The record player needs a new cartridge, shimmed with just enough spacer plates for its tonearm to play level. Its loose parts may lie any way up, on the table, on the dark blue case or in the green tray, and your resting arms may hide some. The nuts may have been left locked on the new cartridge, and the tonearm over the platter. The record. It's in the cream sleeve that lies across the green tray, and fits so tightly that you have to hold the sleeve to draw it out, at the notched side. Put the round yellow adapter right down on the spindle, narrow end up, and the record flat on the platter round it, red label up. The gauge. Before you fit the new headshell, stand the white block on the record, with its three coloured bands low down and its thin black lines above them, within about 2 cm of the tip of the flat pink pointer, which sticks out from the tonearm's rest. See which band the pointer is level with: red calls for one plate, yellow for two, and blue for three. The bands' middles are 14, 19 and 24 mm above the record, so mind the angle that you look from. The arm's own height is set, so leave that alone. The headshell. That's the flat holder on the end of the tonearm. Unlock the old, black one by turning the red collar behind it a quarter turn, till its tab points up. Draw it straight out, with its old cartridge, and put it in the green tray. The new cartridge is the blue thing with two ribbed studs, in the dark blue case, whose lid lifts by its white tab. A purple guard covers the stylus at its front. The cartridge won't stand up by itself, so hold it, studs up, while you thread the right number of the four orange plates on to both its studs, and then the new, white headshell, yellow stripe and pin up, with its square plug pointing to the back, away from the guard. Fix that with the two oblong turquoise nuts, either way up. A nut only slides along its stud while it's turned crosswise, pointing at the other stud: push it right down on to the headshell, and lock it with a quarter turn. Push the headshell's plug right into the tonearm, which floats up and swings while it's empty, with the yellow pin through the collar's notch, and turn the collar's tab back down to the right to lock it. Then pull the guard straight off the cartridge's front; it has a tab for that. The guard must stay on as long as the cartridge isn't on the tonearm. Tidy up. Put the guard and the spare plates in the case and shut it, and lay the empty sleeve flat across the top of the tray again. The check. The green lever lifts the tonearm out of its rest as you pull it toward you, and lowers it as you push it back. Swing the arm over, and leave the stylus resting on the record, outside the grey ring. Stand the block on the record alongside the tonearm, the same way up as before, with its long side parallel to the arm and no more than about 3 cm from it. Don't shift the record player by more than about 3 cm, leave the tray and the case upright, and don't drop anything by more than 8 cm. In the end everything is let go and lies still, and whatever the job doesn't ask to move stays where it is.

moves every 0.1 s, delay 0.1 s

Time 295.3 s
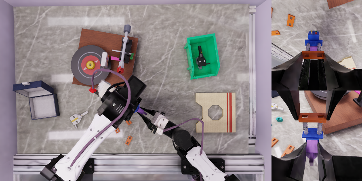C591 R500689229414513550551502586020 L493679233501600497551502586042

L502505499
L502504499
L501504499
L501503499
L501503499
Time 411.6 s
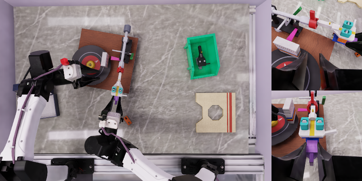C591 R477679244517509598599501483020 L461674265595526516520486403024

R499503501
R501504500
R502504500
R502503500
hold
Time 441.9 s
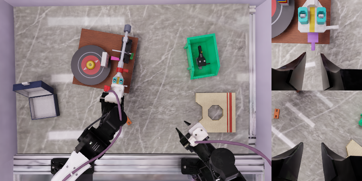C591 R538667218447558562576501565037 L477683244511569572599500485028

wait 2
L500502502
L500503504501501500500
L500503505
L500502507
L500501509
L499501509
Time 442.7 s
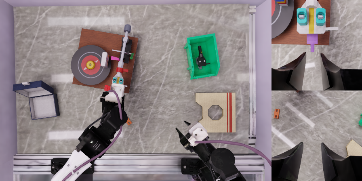C591 R538667218447558562576501565037 L478684245511569572599500485028

L500500509
L500497511
L500495510
L501494509
L503492507
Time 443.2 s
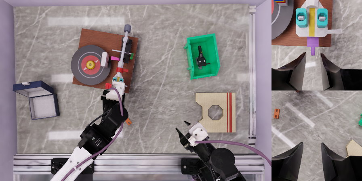C591 R538667218447558562576501565037 L477686246509570571599501486028

L503490507502502498500
L503491507502502498500
L503491507
L503491506
L504492505
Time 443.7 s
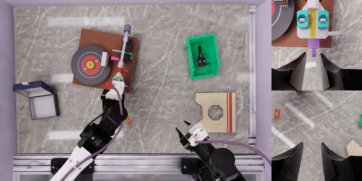C591 R538667218447558562576501565037 L477686247510569572599501485028

L504494503
L503496501
hold
hold
L499500500500500500472
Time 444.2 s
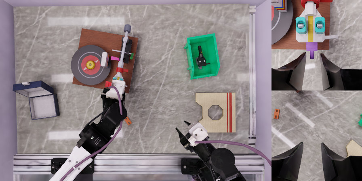C591 R538667218447557562576501565037 L478684248512568572599500484028

L499500500500500500472
L499500500500500500481
L499500499500499500495
L499500500500499500495
L499500500500499500495
L499500498
L499499496
L498499494
L498499493
L496499491
L496499490
L495499488
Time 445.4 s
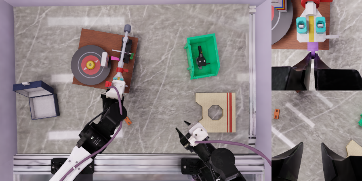C591 R538667218447557562576501565037 L478684248512568572599500483006

L495500487
L495501484
L495502481
L495503479
L495503476
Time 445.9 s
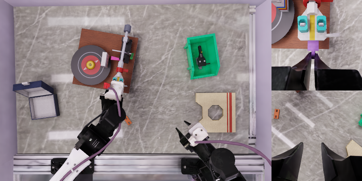C591 R538667218447557562576501565037 L478683247513567573599499484006

L494504475498500502495
L494505473497500503495
L493508471496501503495
L493508474496500503495
L493508481497499503495
